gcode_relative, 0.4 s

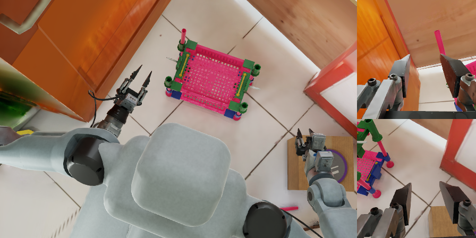R 338 -327 307, 67 24 -70, 34 -94 0, 37. L 324 242 360, 99 -16 2, -14 -93 -34, 37. Camera 1 -3 1792, 15 6 -99, 37 -93 0

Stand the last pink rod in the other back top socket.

T1 G91 G1 X0.0 Y0.0 Z0.0 A0.0 B0.0 C0.0 S36.7
T2 G91 G1 X-87.5 Y17.0 Z-11.8 A10.6 B-2.5 C-6.5 S37.2
